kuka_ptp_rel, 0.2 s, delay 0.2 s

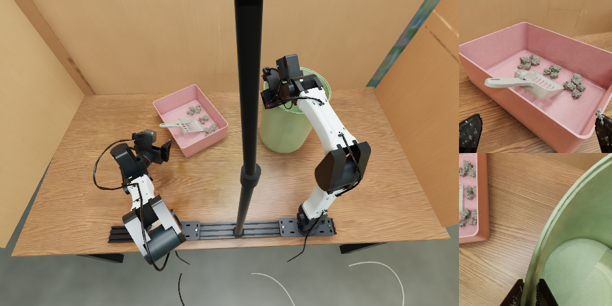R joints 15 95 99 -55 -8 -6, 418 -116 286, 57 27 -78, 41 -91 -2, 6. L joints 33 61 23 13 50 17, 311 301 184, 91 -33 -26, -34 -94 4, 75. Camera -189 48 909, 51 -2 -86, -3 -100 0

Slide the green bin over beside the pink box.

R: PTP_REL {A1 1.70, A2 4.86, A3 6.47, A4 -2.05, A5 -1.59, A6 -2.13}
R: GRIP(0.0)
L: PTP_REL {A1 0.55, A2 7.32, A3 7.77, A4 -8.45, A5 3.48, A6 8.95}
L: GRIP(65.7)
